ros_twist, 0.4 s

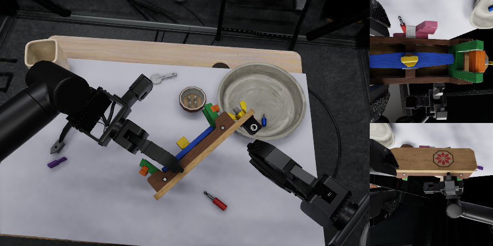R 336 -93 245, 62 75 -24, 5 27 96, 26. L 316 34 144, -47 -87 -15, -24 -4 97, 76. Camera 155 21 759, 41 3 -91, 7 -100 0

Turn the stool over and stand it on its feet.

right_twist: {linear: {x: 0.000, y: 0.000, z: 0.000}, angular: {x: 0.00, y: 0.00, z: 0.00}}
right_gripper: {position: 0.025}
left_twist: {linear: {x: -0.007, y: -0.008, z: 0.010}, angular: {x: -0.05, y: 0.14, z: 0.05}}
left_gripper: {position: 0.035}
